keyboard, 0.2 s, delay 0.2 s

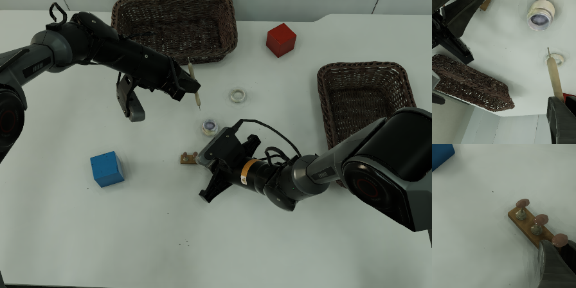R -31 728 324, -59 64 49, 64 0 77, 12. L -64 613 434, 69 72 10, -45 31 84, 8. Camera 751, -2 90 45, 100 3 0

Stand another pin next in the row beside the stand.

R> d2 r5 s2 e1 x10 L> x8
